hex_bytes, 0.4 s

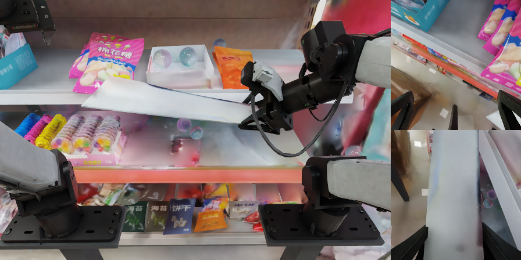R 111 274 423, -71 61 35, 18 -33 93, 54. L -343 133 460, -31 79 53, 86 0 51, 97. Camera 598, 0 60 80, 100 -1 0

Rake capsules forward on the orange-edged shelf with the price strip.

66B7569D0909749795DB0800800800800800800009
